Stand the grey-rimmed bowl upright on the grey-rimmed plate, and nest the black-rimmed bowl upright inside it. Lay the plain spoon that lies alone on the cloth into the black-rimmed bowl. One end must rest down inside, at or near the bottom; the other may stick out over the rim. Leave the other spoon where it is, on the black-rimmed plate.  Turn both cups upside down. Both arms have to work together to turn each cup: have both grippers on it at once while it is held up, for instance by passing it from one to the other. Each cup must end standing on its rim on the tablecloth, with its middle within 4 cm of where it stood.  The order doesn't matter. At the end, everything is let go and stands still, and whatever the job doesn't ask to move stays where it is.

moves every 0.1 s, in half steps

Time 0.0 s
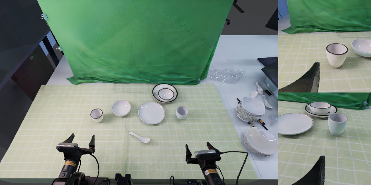C550 R571684318496534594599491507099 L429678329508521597600499492099

R503482514492502502500
R505464531481504503500
R506452555479504504500
R504448574480504506500
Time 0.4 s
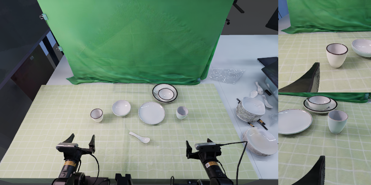C550 R571680323497545589600493507099 L429678329508521597600499492099

R504460570484504504500
R500472574486504503500
R496484581484502504500
R496488576487502502500
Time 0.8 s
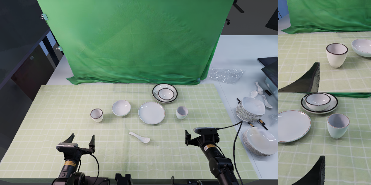C550 R571676335496555583600497506099 L429678329508521597600499492099

R496496581489502501500
R496506583487502502500
R495510577489502501500
R494518575489502501500
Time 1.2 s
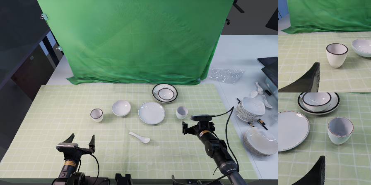C550 R570678347497562578600498506099 L429678329508521597600499492099

R493524573491500500500
R493524569492500502500
R495516547
R496512540497500499500
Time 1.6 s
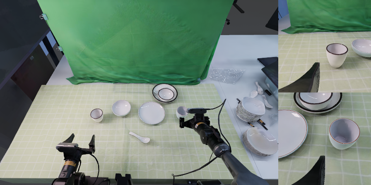C550 R569684356497567574600499505099 L429678329508521597600499492099

R494514537498500501500
R495514534498500501500
R496512531498500501500
R496510527
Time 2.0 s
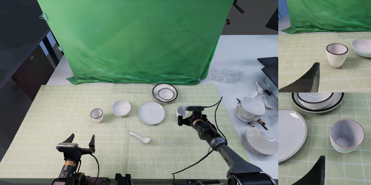C550 R569687360497570572600500505099 L429678329508521597600499492099

R497508524500498500500
R498506521
R498506521500500500500
R498504521
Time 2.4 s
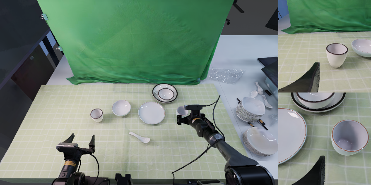C550 R568689363496571571600500506099 L429678329508521597600499492099

R498502519
R498498514
R498496510
R498496510
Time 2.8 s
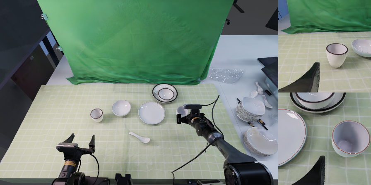C550 R568689364496571570600500505099 L429678329508521597600499492099

R500496509
R500496509
R500496509
R499496507
R499496507
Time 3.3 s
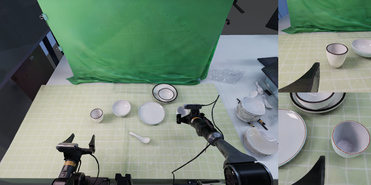C550 R568690364496571570600500505099 L429678329508521597600499492099

R499496507
R499496507
R499496507
R499496507
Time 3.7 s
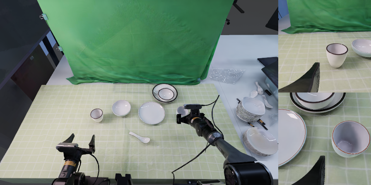C550 R568689364497571571600500505099 L429678329508521597600499492099

R499496507
R499496507
R499496507
R501496506
R500496504
R500498504
R500498504
R500498504
R500498504
R500498504
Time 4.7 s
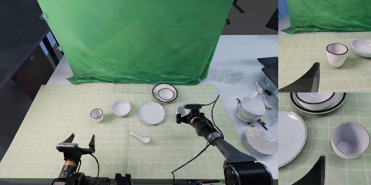C550 R568689364496570571600500505099 L429678329508521597600499492099

R500498504
hold
hold
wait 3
R498520521497498499500 L511484503494502488500
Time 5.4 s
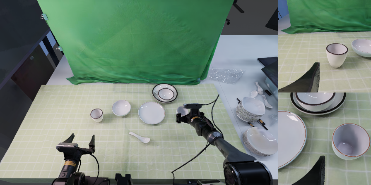C550 R568689365496570571600500505099 L429678329508521597600499492099

R497542542 L519466506488504477500
R497538538 L519466506490504476500
R498538539 L523460510488504472500
R497538542 L529458512484506468500
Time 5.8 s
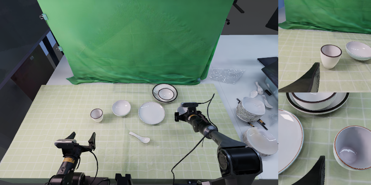C550 R567696371496571570600499506099 L431674329511525596599488492099

R496540545 L536448518479508464500
R497540542 L540446520477508460500
R498532535 L542448525477506460500
R497524529 L545450526475506461500
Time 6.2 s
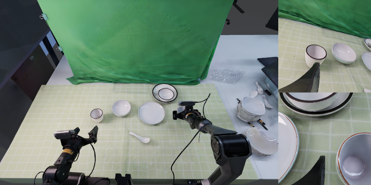C550 R567703378496571570600499506099 L436666333520533592594468490099

R498516519 L547452530475506461500
R498512514 L550452533474506462500
R499506507501500502460 L553456533474506462500
R499502503500500500460 L554456535472504463500
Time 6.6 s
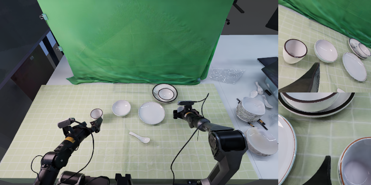C550 R567705380496571570600499506078 L445657338533540585583445494099

R498498501501500502460 L555460537471504465500
R500500500500500500460 L556462539472504467500
R500500500500500500460 L559464540473506469500
R500498500500500500460 L563464540472506467500
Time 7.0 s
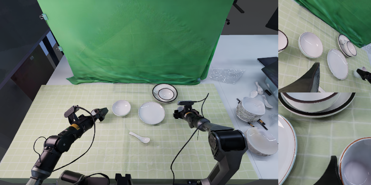C550 R567705381496571570600499507071 L453651345542546578572431502099

R499472498 L568468541469506466500
R498446496 L571470542467506467500
R496420493507506510490 L570476540468506469500
R492400493515512517490 L570480536469506471500
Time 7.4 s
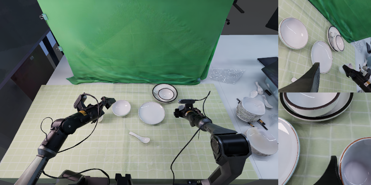C550 R567699380496571571600501505071 L464647352552550569559421513099

R493414495517512516490 L554486526477504478500
R488428490518512522490 L559488528475504477500
R486436487521516528490 L568488532472506476500
R485442483525518535490 L582488537466506473500
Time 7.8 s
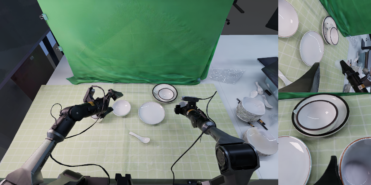C550 R565690379494565576600510499071 L472646358559553561551417522099

R484444486527518540490 L586492537463506472500
R483448489528516542490 L587498534462506474500
R481450489528512542490 L588500531462508474500
R487460493521506528490 L561500518475506481500
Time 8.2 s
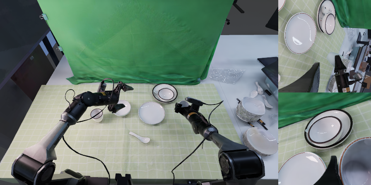C550 R563683377490552585593534490071 L486646365568555548539417540099

R486462491519506528490 L563502517475506481500
R486462489519506533490 L573504519470506482500
R487466493516504528490 L561502514477506485500
R486464491517504529490 L565508512474506484500
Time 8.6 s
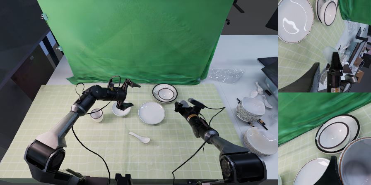C550 R561680376486544589587549490071 L495648369573555539533420550099

R486464489519502533490 L574510514471506483500
R488468490515502526490 L561506509475506486500
R489466492516502530490 L564512507472506485500
R491464491517502534490 L573514507469508484500
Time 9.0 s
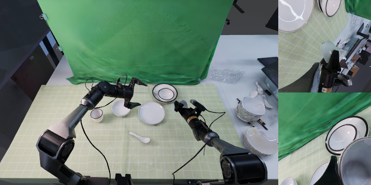C550 R559678375482537591579560491071 L504650371577555532529425559099

R491468491515500528490 L563510504476506488500
R490466489516500530490 L565516500471508488500
R490466489516500535490 L572520501469508487500
R493470490513500529490 L561514500474508489500
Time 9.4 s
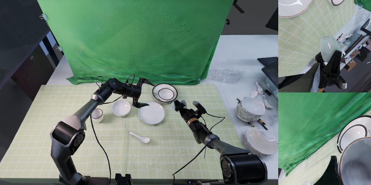C550 R557675373477527594566575495071 L515655373582554520526434571099

R493470490513498529490 L563520495472508490500
R493472490510496529490 L561518491474508489500
R493474490510496529490 L561518491474506489500
R495480494508498520490 L543510491480506492500
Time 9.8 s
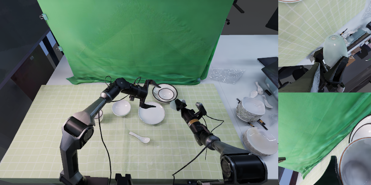C550 R556672373473520594555584498071 L523658374584552512525442578099

R496484493506498517490 L536508491483506493500
R496488493506498515490 L533506490486506494500
R496490493504498516490 L532506488486506494500
R497490495503498514490 L530506489488506495500
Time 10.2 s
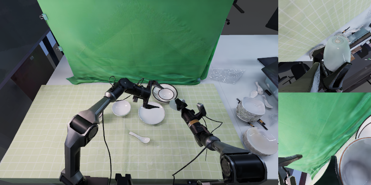C550 R555671372471515594547589500071 L528661374586551507524448582099

R499490494504498512490 L526504489488506495500
R499490494504498512490 L524502490488504495500
R497492495503498510490 L523502488488504495500
R497492495503498510490 L523502488490504494500
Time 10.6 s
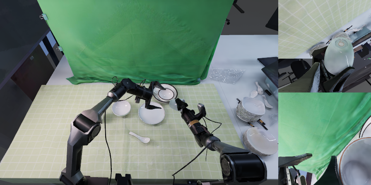C550 R555670372470513594542591501071 L531663374586550504524451584099

R500492496502498508490 L521500489491506496500
R500494496503498505490 L515498490494504496500
R500494496 L511494490496504497500
R500494496 L509492491
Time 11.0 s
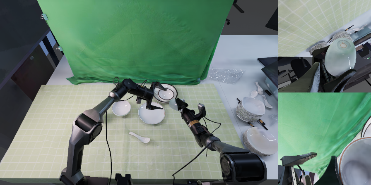C550 R555670372469512594540592502071 L532664374587549503524454585099

R501496497 L509494491
R501496497 L507494492
R501496497 L507494492
R500496496 L507494492
R500494496 L507494492
R500494496 L507496492
R503494496 L506494490
R503494496 L507496492
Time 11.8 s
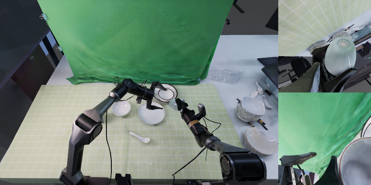C550 R555670372469512594540592502071 L533663373587549502524453585099

R500494496 L505496493
R500494496 L505496493
R500494496 L505496493
R500494496 L505496493
R500494496 L505496493
R500494496 L504496494
R501494497 L504496494
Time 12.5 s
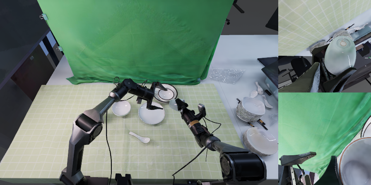C550 R555670371468512594539592502071 L533663373587549502524454585099

R501494497 L504496495
R502494499 L503496496
R500494500 L503496496
R500496500 L503498496
R500494500 L503498496
R500494500 L503498496
R500494500 L503498496
R500494500 L529512494
R500494500 L554526492
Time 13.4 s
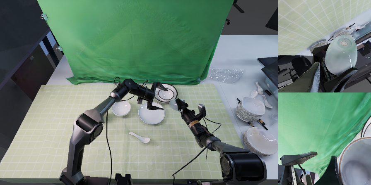C550 R555670371468511594539592502071 L535664372587549500525454585099

R500496500 L559528492497500499500
R500496500 L561532496
R500496500 L560530498498498496500
R500496500 L555528501
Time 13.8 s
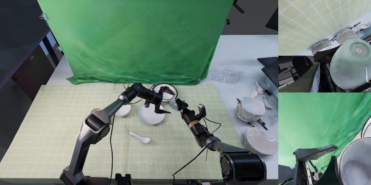C550 R555670371468511594539592502071 L545670370587549498526456586099

R500496500 L549526499
R500496500 L534516501
L524508503
L513500504503498496460
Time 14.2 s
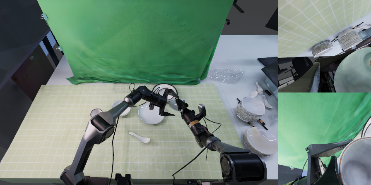C550 R555670371468511594539592502071 L551674369587548498526456586099

L508498507504498498460
L504496507502498499460
L502500499500500500460
L501500497500500500460
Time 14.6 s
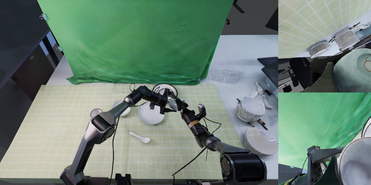C550 R554670371468511594540592503071 L551674370588547500524455586065

L502500499500500500460
hold
L500500496
R500498500501500502529
R500500500501500502529
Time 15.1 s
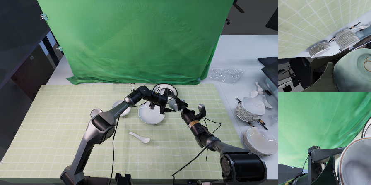C550 R554669371468510594539592504084 L551674370588547500524455586065

R500500500501502502524
R502508499497502499506
R502512499
R501512497
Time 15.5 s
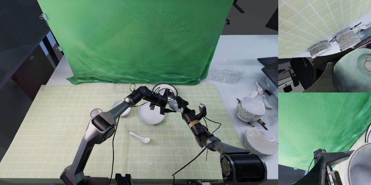C550 R555667371468508595537593505098 L551674370588548499525455586065

R499514498495500496500
R506516477494498496500
R515518454494498496500
R525522431490502494500 L504500503513506503490
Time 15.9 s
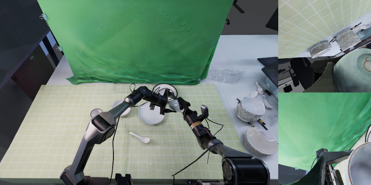C550 R557666367469507595537593506098 L551674370588548499525455586065

R530524419487504493500 L505504506525510505490
R527524430486506491500 L506506508528510506490
R535526441480516488500 L508512512535512507490
R543528449474524484500 L512514514540514509490
